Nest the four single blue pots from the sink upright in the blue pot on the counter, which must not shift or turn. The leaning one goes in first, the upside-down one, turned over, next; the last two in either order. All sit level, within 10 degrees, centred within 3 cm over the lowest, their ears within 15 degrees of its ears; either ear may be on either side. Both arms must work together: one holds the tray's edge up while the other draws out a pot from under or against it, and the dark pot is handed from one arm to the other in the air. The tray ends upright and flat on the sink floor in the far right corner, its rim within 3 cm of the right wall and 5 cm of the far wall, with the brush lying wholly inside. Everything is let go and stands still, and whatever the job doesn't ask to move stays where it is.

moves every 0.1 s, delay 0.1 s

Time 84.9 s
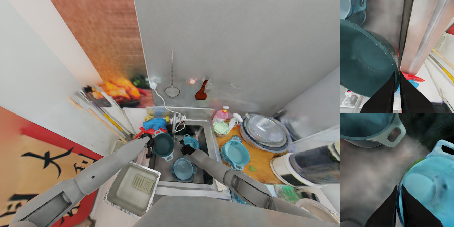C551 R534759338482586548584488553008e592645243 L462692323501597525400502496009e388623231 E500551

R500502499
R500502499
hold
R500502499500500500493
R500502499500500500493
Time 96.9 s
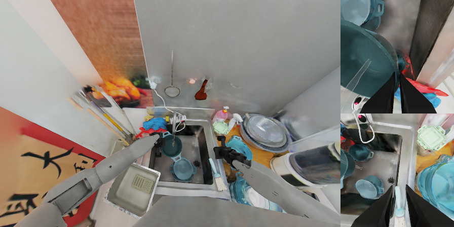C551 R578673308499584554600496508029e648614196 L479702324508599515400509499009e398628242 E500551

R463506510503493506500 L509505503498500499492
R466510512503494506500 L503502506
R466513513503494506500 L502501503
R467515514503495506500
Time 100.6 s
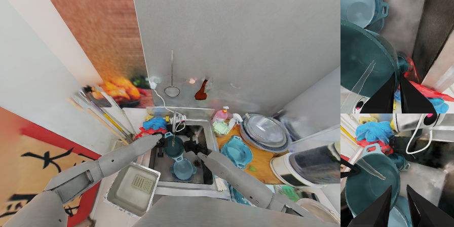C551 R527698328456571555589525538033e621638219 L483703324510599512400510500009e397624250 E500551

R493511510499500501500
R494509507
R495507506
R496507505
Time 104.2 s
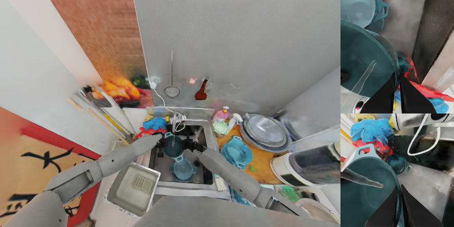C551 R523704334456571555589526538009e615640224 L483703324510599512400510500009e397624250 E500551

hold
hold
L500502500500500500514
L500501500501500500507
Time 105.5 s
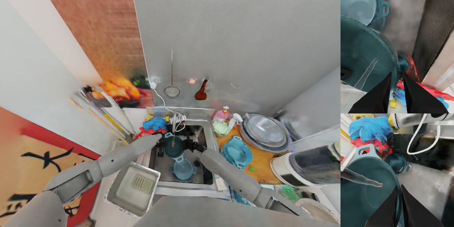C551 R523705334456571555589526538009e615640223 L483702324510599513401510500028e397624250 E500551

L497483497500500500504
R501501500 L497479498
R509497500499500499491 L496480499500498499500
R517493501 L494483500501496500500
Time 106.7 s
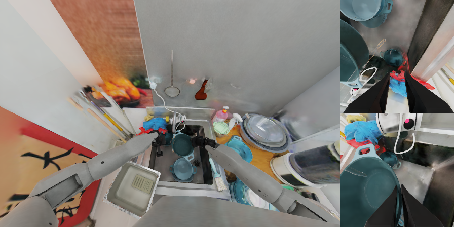C551 R544694335461576551590522537009e629632222 L478691324508598518402511485033e391620247 E500551

R529490499498501498491 L497506500501494500500
R533485498498501498491e527479499 L496507501501492500500
R528491500499501497491e522482501 L498506499501495500500
R530490501500502497491 L498510501501494501505
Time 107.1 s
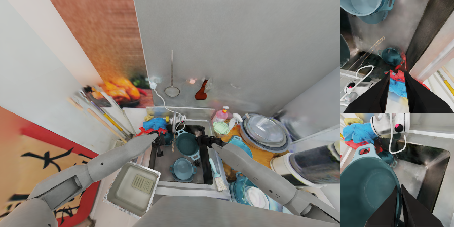C551 R553690334463578550591521535009e636626221 L477692324506598520403511477033e391621245 E500551

R530485500500504499491 L498515503501491500505
R533482497499504500491 L499520503502490500500
R527493497499502498491 L501514500501494500500
R528493496500503498491e520480496 L502517500501493500506
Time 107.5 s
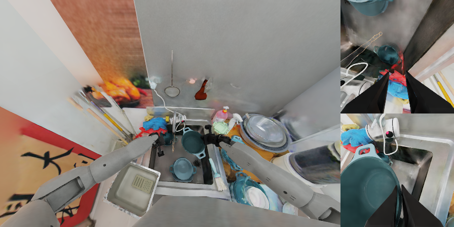C551 R564683334466579551593521531009e644619219 L475697326503597524406511466037e393623244 E500551

R528488495500504499491e522477494 L502522504501490500506
R533482494500505500491 L502527505502487500500
R530489499500504498491 L503520500501492500500
R527491497500504498491 L504520500501493500506
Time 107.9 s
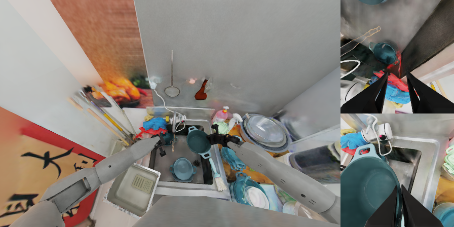C551 R574677333469579553595520525009e651611217 L475704327499597526412512454043e397627242 E500551

R527488494499504499491 L502523504502490500506
R532484492499505500491 L499528505502487500500
R529491497500503498491 L503519501501492499500
R528491498501504498491 L504520500500494500506
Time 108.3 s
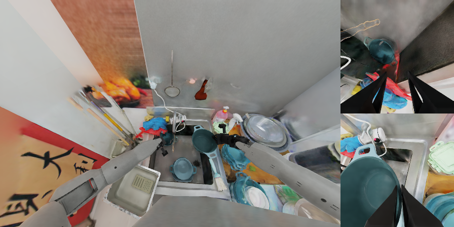C551 R584672331472579554596520520009e657603214 L475712329495596529419513443048e402631241 E500551

R528489494500505500491 L502523504501492500506
R534486491499506500491 L500528505502489500500
R528492495499503497491 L504518501501493500500
R527495493500504498491 L504519501500496500500
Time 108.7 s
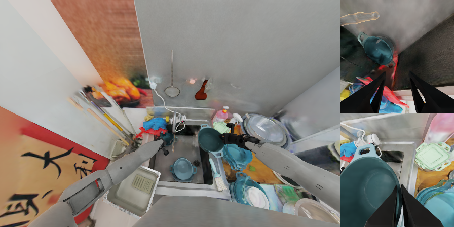C551 R594667329476579556597520513009e663592211 L474720331492595530426515434053e407635240 E500551

R528494489500507500491 L501523505500496500500
R535495483499508499491 L498528507501495500500
R538498483498508497491 L500526506500497500500
R524500488499505498491 L502515504
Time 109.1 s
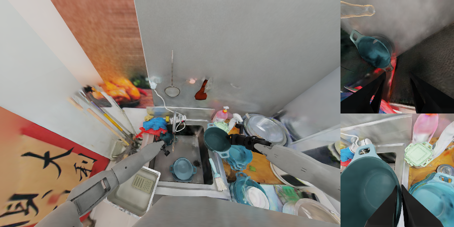C551 R604663326481579559598521503009e668579210 L474729332490595530430515431053e412637240 E500551

R520502487499505498491 L502515504
R516502490499505499491 L502510503
R519502488499505499491 L500515505
R520500492500505498491 L501510504
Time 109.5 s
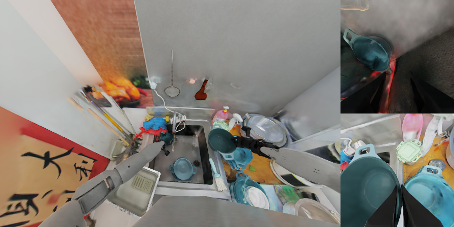C551 R611663322486579560598521495009e672565213 L474734333490595530430515430053e415639241 E500551

R513499496 L502506502
R515501493499503498491 L503507502
R514501493500504500491 L502507502
R524501486499506499491 L502510503
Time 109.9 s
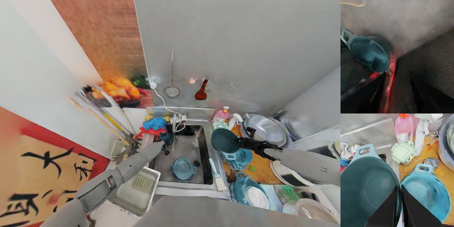C551 R616662319490579561597521488009e673553218 L473736335490595530430515430053e417639242 E500551

R533499484500510498491 L500513504
R524496492501506498491 L500511503
R524494495501505498491 L501505501
R527494494502508500491 L502501500
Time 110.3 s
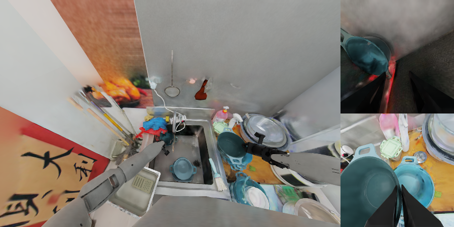C551 R626663312497580560595520477009e672538224 L473740335489595530430514430053e419640243 E500551

R537498486500510498491
R525498493500505498491
R522496499501503499491e499492495
R525496499502503499491e500493492
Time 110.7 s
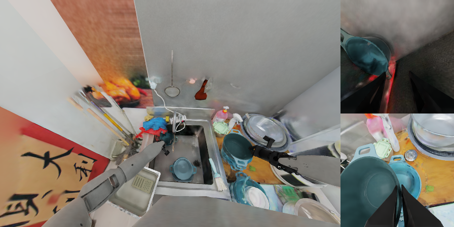C551 R635663307504580560592520467009e671531225 L473740336489595530430514430053e419640243 E500551

R529499496501504499491
R525498500501503499491
R515496503
R513497503
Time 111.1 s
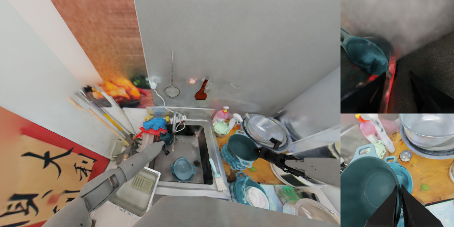C551 R643663304506580559591520463009e671529222 L473740336490595530430514430053e419640243 E500551

R514500500e501502491
R515501500e501504490
R513500503501501499491
R509498506
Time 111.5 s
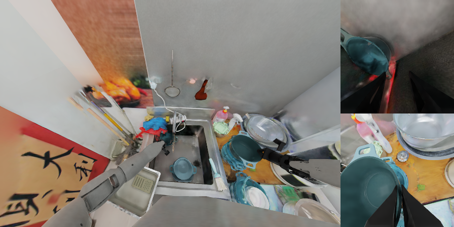C551 R647664302507581559590520462009e671527221 L473740336490595530430514430053e419640243 E500551

R509499504
R510500500
R511500501
R508500501e501503493
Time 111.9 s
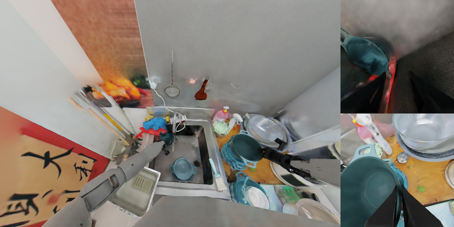C551 R649663303506580560590521463009e671528220 L473740336490595530430514430053e419640243 E500551

R505500502e501505493
R503497506
R501499506
R502500504
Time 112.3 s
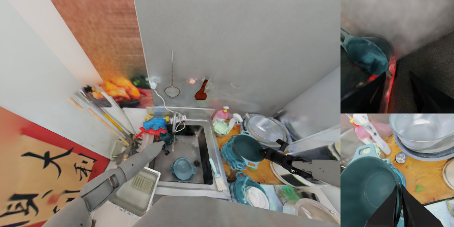C551 R650664302507580560590520462009e672528218 L473740336490595530430514430053e419640243 E500551

R502499504
R502499503
R502500501
hold
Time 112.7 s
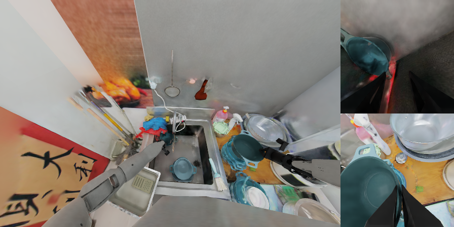C551 R650663303507580560590520462009e672528218 L473740336490595530430514430053e419640243 E500551

hold
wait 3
R500508503501500501491 L500510505
R499514506 L500519509
R499520507501501503491 L500525513
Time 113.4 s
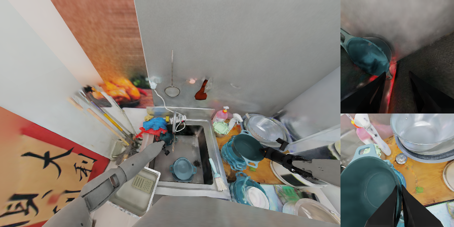C551 R651664304507579561591520463009e672529218 L473742337490595530430515430053e420640244 E500551

R496522504500501504491 L500525513500501500500
R497517500 L500517510
R498513500 L499513508
R499510500 L499513508
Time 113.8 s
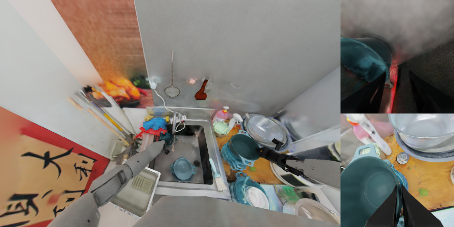C551 R650670306504579561590524462009e673538217 L474749341491595530430515431053e427641247 E500551

R500510501 L497514508
R500509500e501512494 L499510505
R499509499 L500508504
R498506502 L499508504
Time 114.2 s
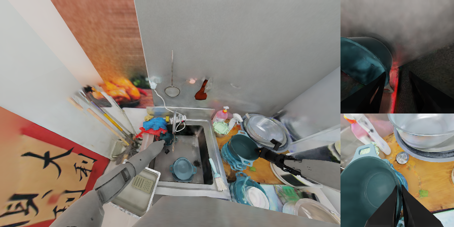C551 R651673306505579561590523463009e673541216 L473753343491595530430515431053e431642250 E500551

R498505503 L498509504
R499505501 L499507504
R500505501 L499506503500500500496
R500506501 L499506503
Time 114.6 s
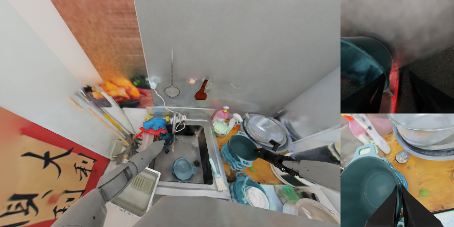C551 R650674306505579561590524463009e673543215 L473756344491595530430515431053e433642251 E500551

R500505500501500500508 L499505502500500500486
R500504500 L499503501500500500489
R500503499500500500514 L499502501500500500483
R499503499500500501507 L499502501500500501489
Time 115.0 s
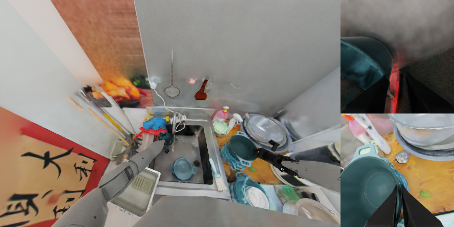C551 R650675306504579562590524463011e673545215 L473757345491595530430515431035e434642252 E500551

R500503499 L499501501500500501494
R501503498 L498502500
R501503498 L498502499
R500503498 L498502499
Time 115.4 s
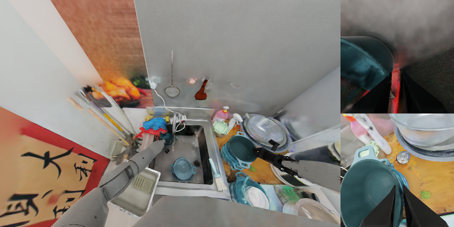C551 R650675307503578562590525464016e673545215 L473757345491595530429515431026e435642252 E500551

R500503499 L499502499
R501502499499501500509 L500501500500500500489
R500502499499500500509 L499501500500500500489
R499501499500500500505 L499501500500500500494
R499501500 L500501500
hold
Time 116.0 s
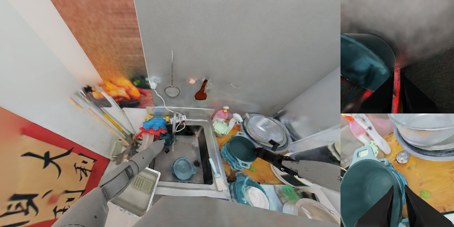C551 R651675307504578562590525463024e673545215 L473756345491595531429515431014e435642252 E500551

hold
R499501500500500500505 L500501500500500500492
R500501500500500500505 L500501500500500500492
hold
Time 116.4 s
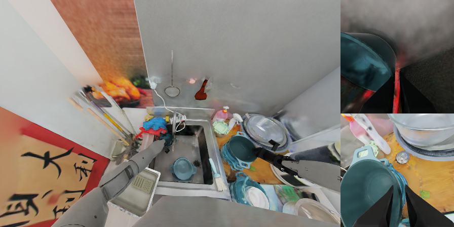C551 R651675307504578562590525463027e673545215 L474756345491595531429516431009e435642252 E500551

L499502500
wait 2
L499502500500500500492
L499502500500500500492
L500501500500500500493
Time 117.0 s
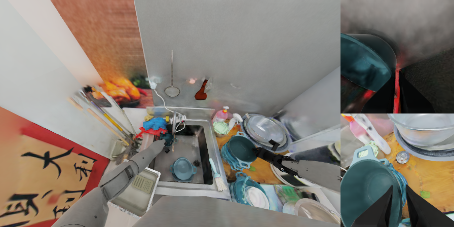C551 R651675307504578562590525463029e673544215 L474756345491595531429516431008e435642252 E500551

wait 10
R500495495 L502497494500500499493
R499489490 L504493487
R497481486 L506488480501501497493
R495477485500499499500 L509485476501502496493
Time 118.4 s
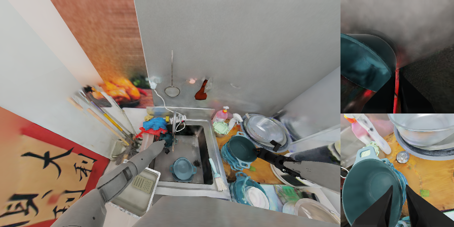C551 R650672305504578562589525463029e673540215 L474754342491595530429515431008e432642249 E500551

R484476489500497499500 L511482475501502495493
R476476494500495499500 L510482475501502496493
R481484498500496500500 L507488485501501497493
R478487503500496500500e499496496 L506488490
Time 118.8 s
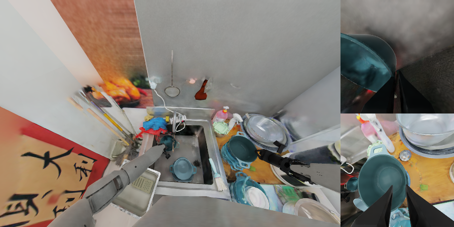C551 R644664300502579562591524466029e672530216 L477750330496596529428517433008e422642241 E500551

R472486507501495499500e500502495 L507485491501501498493
R464482510502494500500 L512482487500502497493
R474490505501496502500 L509489492
R478492504500496501500 L506490493
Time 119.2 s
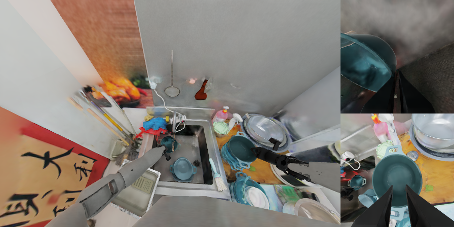C551 R633658302498578563593524473029e672529216 L479745325497596529427518434008e418641238 E500551

R473489506500495499500 L507486491
R465485508500494499500 L510482488500501499493
R471489507501495501500 L508488492
R475494504500496501500 L508487492500502499493
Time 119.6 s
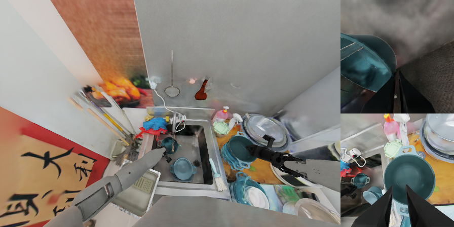C551 R623653305495578562595523479029e672529216 L481740321497596527427517433008e415640235 E500551

R470495504500495500500 L508483490500502499493
R467493506500494500500 L509481489
R461496506501493501500 L509479490500504499493
R463503504500493500500 L508476490499507500493
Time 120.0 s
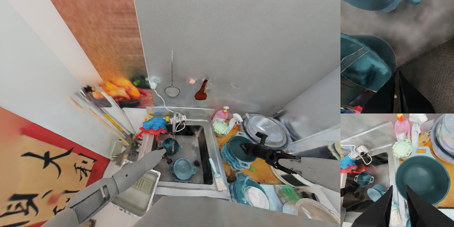C551 R613651307491578562596522485029e672534216 L482734316497597526426516435008e411639233 E500551

R470504503500495501500 L507480495500506500493
R469508500500494502500 L506476501501509501493
R468511502500493500500 L505471502502512502493
R475509502500495501500 L505475504502510500493
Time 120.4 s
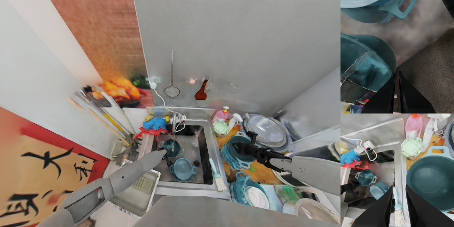C551 R602652308487578561598521494029e673545216 L484727312498597524419512443008e407637233 E500551

R471510501500495502500 L503477507502510500493
R470511502500494500500 L503475506501513501493
R475509503500496500500 L503479507502510500493
R470509502500495502500 L504481510503511499493
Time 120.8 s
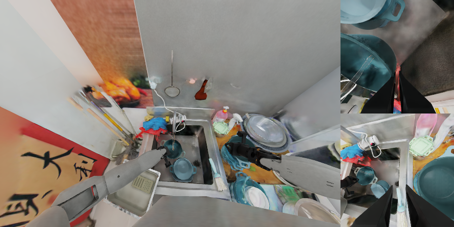C551 R591655309482578560598522502029e672559215 L484719312499597524411510456008e402633236 E500551

R470509504501493500500 L502482511502514500493
R475506505501495501500 L504484509502511500493
R472508504500496501500 L501485512502510499493
R470510505500494499500 L502485514503513499493
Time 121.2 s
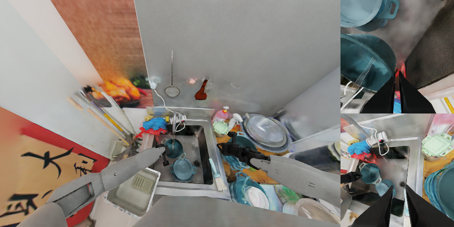C551 R580658309477578558597522510029e670574214 L484713315502597525405510470008e399630239 E500551

R476507505501495501500 L502488511502511499493
R470508503500495502500e489531505 L501487513502510499493
R471510504500494499500 L503486513502514499493
R477505508501496500500 L504488511502511499493
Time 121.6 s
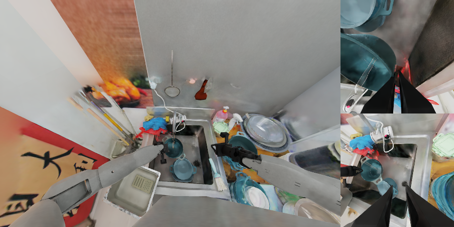C551 R571662310474579556596521517029e666585215 L483710318507597525402510486008e396627242 E500551

R473505509502496502500 L501487513503510499493
R475511507501495500500 L502485514502514499493
R471515508500495500500 L502483514502517499493
R467515507500496501500 L500482517503515499493
